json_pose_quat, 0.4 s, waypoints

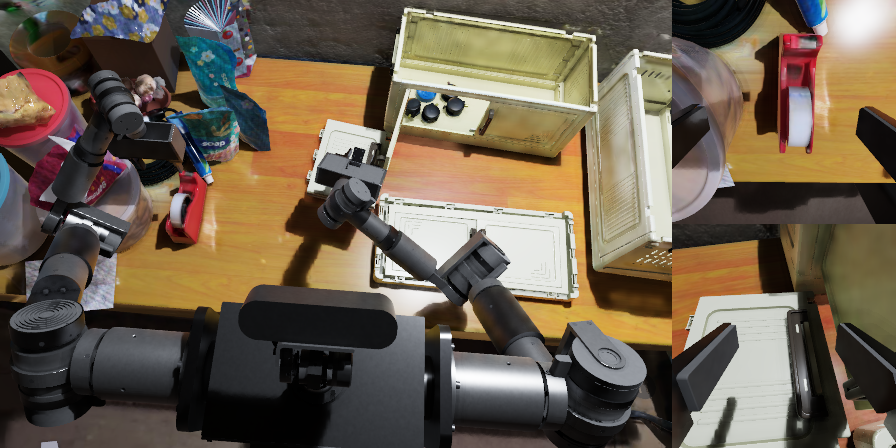R 562 -55 132, 79 -20 -58, -25 -97 1, 55. L 457 408 208, -1 -1 -100, -1 -100 1, 80. Camera -45 -16 1236, 35 1 -93, 7 -100 2
{"right": {"position": [0.562, -0.055, 0.132], "rotation": [0.060, 0.882, -0.108, 0.454], "gripper": 0.055}, "left": {"position": [0.457, 0.408, 0.208], "rotation": [0.006, 1.000, -0.003, -0.003], "gripper": 0.080}}

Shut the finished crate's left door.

{"right": {"position": [0.557, -0.080, 0.133], "rotation": [0.063, 0.884, -0.121, 0.447]}}
